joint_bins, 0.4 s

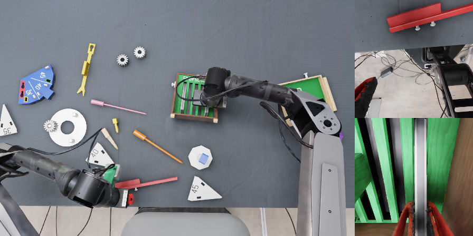R joints 23 161 -89 -13 -85 81, 426 -94 48, -11 2 -99, -14 -99 0, 10. L joints -24 133 -20 6 89 -108, 134 196 157, -25 -6 -97, -8 -99 9, 98. Camera 279 0 995, 11 1 -99, -2 -100 -1

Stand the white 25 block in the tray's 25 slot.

126 128 132 121 127 132 0 128 128 128 128 128 128 255
